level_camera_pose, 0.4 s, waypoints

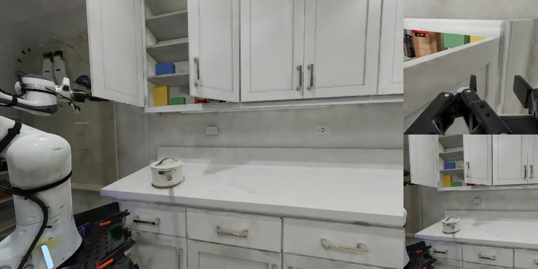R -618 -203 854, 73 0 69, -69 0 73, 46. Camera 350, 0 5 100, 100 2 0
R345449463573500569431500573046

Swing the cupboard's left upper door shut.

R345449464573500569431500573045
